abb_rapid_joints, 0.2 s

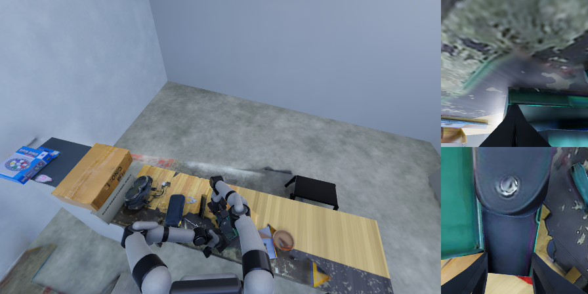R joints -68 -8 -77 -29 -77 -81 -20, 430 -40 61, -23 -11 -97, -43 90 0, 40. L joints -60 32 -98 -113 -107 -24 -29, 289 -72 29, 29 -46 -84, 84 54 0, 0. Camera -70 -44 1184, 68 -2 -73, -4 -100 -2
T_ROB_R: MoveAbsJ [-67.6,-7.6,-76.8,-29.2,-76.7,-81.1,-19.5], vmax, fine, tool0;
T_ROB_R: g_MoveTo 39.8;
T_ROB_L: MoveAbsJ [-60.1,31.7,-98.4,-113.0,-107.5,-24.2,-28.5], vmax, fine, tool0;
T_ROB_L: g_MoveTo 0.0;

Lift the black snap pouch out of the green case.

T_ROB_R: MoveAbsJ [-67.0,-7.8,-75.0,-28.6,-79.4,-81.9,-18.3], vmax, fine, tool0;
T_ROB_R: g_MoveTo 33.3;
T_ROB_L: MoveAbsJ [-60.9,31.9,-98.0,-113.9,-106.2,-25.0,-29.2], vmax, fine, tool0;
